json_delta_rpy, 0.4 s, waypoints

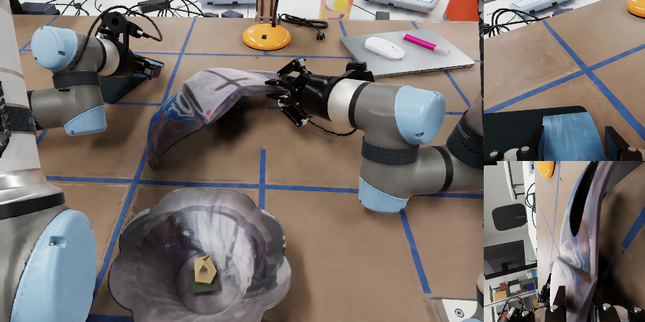R 507 -14 87, 67 66 -34, -33 -15 -93, 22. L 694 308 18, 79 -24 -57, -39 -91 -17, 57. Camera -68 11 481, 68 5 -73, 6 -100 -1

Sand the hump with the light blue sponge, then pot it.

{"right": {"position": {"x": -0.8, "y": -1.0, "z": -1.9}, "rotation": {"roll": -0.2, "pitch": 0.3, "yaw": 0.0}, "grip": 0.00}, "left": {"position": {"x": -1.1, "y": -0.7, "z": -2.7}, "rotation": {"roll": 0.1, "pitch": 0.0, "yaw": 0.0}}}
